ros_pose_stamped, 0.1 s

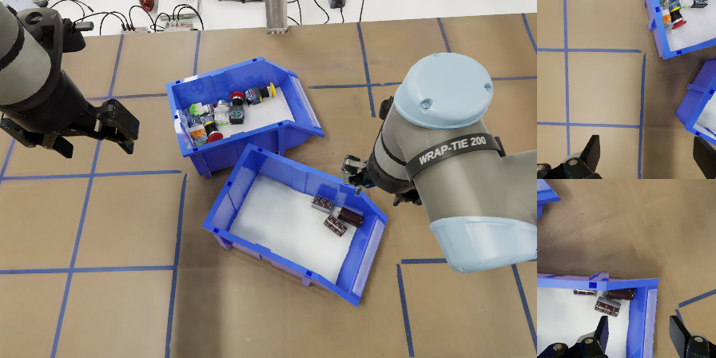R 394 -171 201, 7 -5 -100, -37 -93 2, 62. L 425 258 337, 5 1 -100, 3 -100 0, 88. Camera 176 -7 766, 41 4 -91, -2 -100 -5
right_pose: {position: {x: 0.3943, y: -0.1706, z: 0.2014}, orientation: {x: 0.982, y: -0.186, z: 0.037, w: 0.016}}
right_gripper: {position: 0.0620}
left_pose: {position: {x: 0.4251, y: 0.2576, z: 0.3373}, orientation: {x: -1.000, y: -0.014, z: -0.023, w: 0.003}}
left_gripper: {position: 0.0876}

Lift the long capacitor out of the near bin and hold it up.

right_pose: {position: {x: 0.3554, y: -0.1394, z: 0.1320}, orientation: {x: 0.968, y: -0.226, z: 0.102, w: 0.024}}
right_gripper: {position: 0.0626}
